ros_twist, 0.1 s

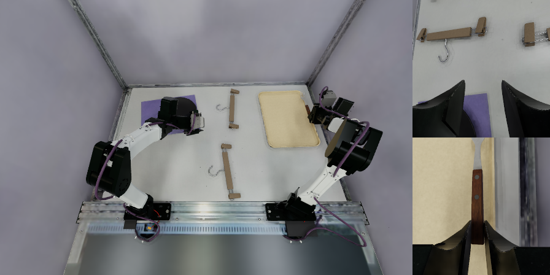R 463 -498 61, 83 2 -56, 2 -100 -1, 16. L 361 70 143, 24 -86 -44, -91 -4 -42, 49. Camera -109 21 864, 49 3 -87, 1 -100 -3

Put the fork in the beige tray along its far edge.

right_twist: {linear: {x: -0.001, y: 0.003, z: -0.004}, angular: {x: 0.00, y: 0.00, z: 0.00}}
right_gripper: {position: 0.000}
left_twist: {linear: {x: 0.000, y: 0.000, z: 0.000}, angular: {x: 0.00, y: 0.00, z: 0.00}}
left_gripper: {position: 0.050}
